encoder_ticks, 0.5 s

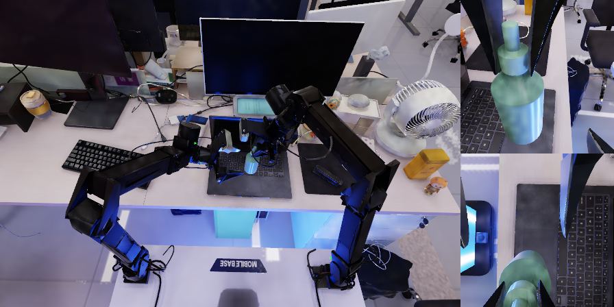R joints 29 108 112 -79 -26 -59, 310 -38 229, -3 49 -87, 100 4 -2, 21. L joints -25 88 54 0 53 29, 297 12 193, 10 -94 -33, -99 -11 2, 87. Camera -167 40 850, 60 0 -80, 2 -100 2
2380,3273,3327,1145,1750,1381,21,1767,3049,2666,2051,2646,2380,87

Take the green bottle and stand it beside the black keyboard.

2380,3274,3328,1145,1750,1381,0,1694,3135,2698,2145,2570,2320,84
